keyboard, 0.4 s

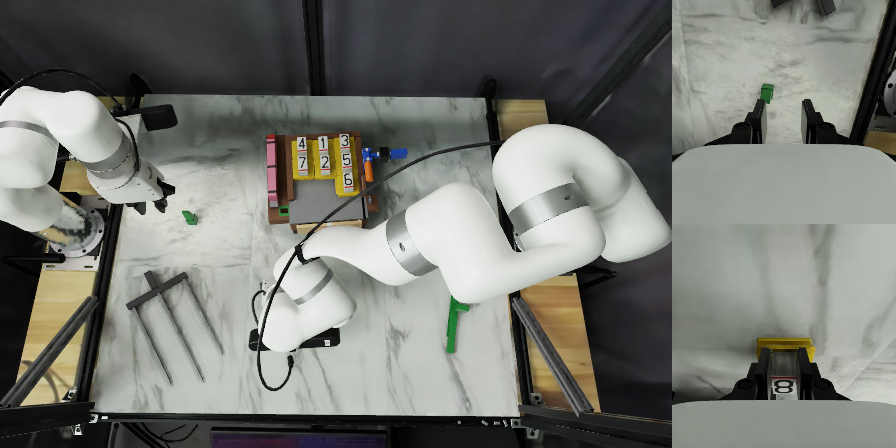R -100 959 219, -5 87 50, -99 0 -10, 20. L -365 817 328, 0 100 -1, -100 0 -9, 31. Camera 991, 0 94 33, 100 0 0

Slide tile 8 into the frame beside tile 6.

R> a1 r18 w1 x20
